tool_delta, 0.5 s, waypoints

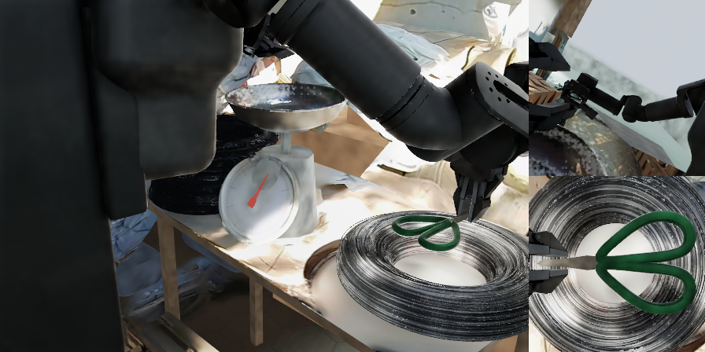R 374 415 868, -3 100 3, -58 -4 81, 16. L 56 135 1101, 61 0 -79, -40 87 -30, 41. Camera 540, 0 37 93, 100 0 0

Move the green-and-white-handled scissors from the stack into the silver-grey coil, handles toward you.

R499499570504500500484 L500502500499500500501
